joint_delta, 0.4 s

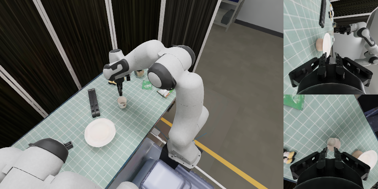R joints -2 15 -2 -121 11 127 76, 531 -255 131, -15 15 -98, -73 65 22, 24. L joints 11 30 13 -118 -58 81 21, 460 220 150, -17 -95 -25, -4 -24 97, 30. Camera -57 167 1049, 40 -45 -80, -75 -67 0

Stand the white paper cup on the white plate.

R506510497508471515501501 L500500500500500500500499
